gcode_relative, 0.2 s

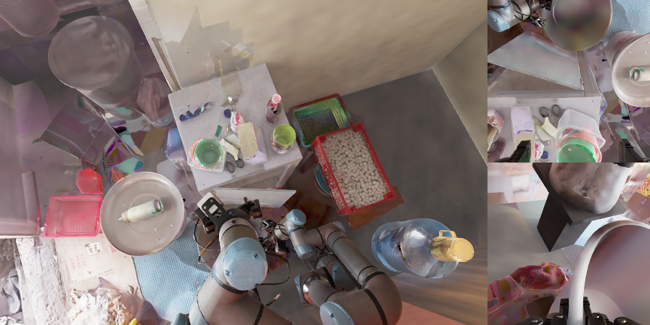R 197 61 214, -30 56 -77, 50 78 38, 15. L 368 147 908, 47 -1 -88, 2 100 0, 88. Camera 266 142 1705, 25 -9 -96, -31 -95 0

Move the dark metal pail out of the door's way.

T1 G91 G1 X0.2 Y0.2 Z-0.2 A0.0 B0.0 C0.0 S0.0
